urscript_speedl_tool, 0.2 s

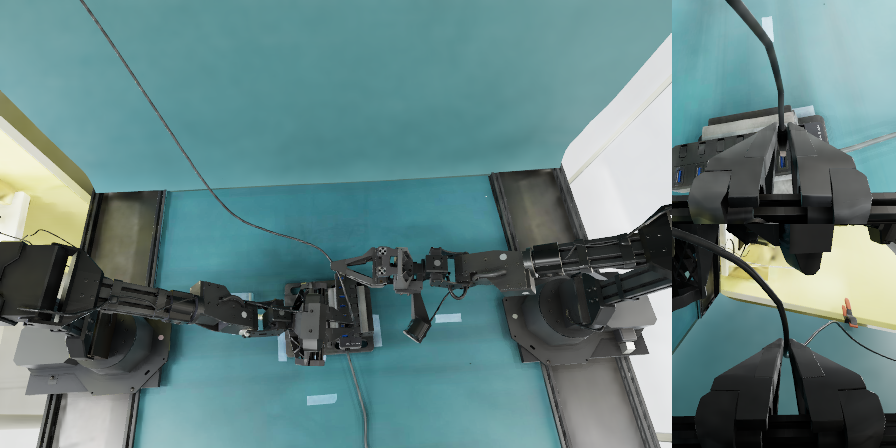R 1 651 231, -100 7 7, -8 -98 -20, 3. L 22 812 164, 84 54 5, -5 16 -99, 7. Camera 917, 0 90 43, 100 0 0

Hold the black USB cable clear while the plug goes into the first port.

speedl(in_tool([0.017, -0.008, -0.002, 0.00, 0.00, 0.00]), a=5) # right
rq_move(255) # right
speedl(in_tool([-0.012, 0.015, 0.003, 0.00, 0.00, 0.02]), a=5) # left
rq_move(255) # left
